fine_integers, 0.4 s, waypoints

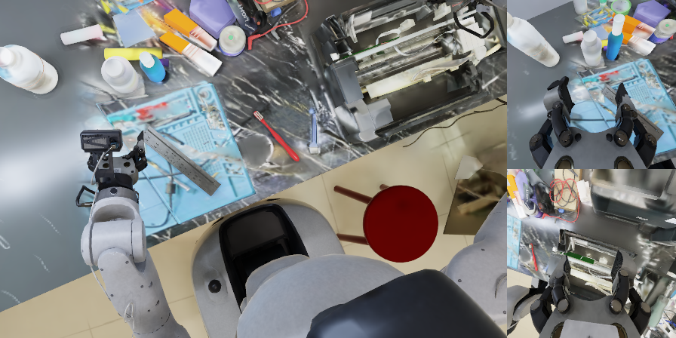R 534 -449 266, 49 24 -84, 31 -95 -9, 80. L 462 237 165, 79 -19 -58, -29 -95 -9, 78. Camera 332 79 1039, -4 -10 -99, -35 -93 10
53380,-44882,26583,-28222,-4164,-8036,8013,46246,23689,16535,27063,-4723,14143,7845

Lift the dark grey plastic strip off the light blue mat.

48265,-42128,26479,-26708,-1712,-6712,7437,47265,21391,14503,26141,-11638,12951,6791
